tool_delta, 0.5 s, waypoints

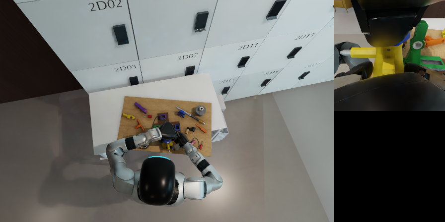R 15 1132 251, -92 35 -18, -20 -1 98, 48, tips -29 55 137, -30 112 129, -55 42 57. L 21 1062 245, 3 95 -31, 97 4 22, 42, tips 30 53 129, 32 103 127, 56 43 50. Camera 1181, 1 93 36, 100 -1 0

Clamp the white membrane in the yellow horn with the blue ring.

R500500500501500500452t500500500 L501501504499500500458t500500500i500501500
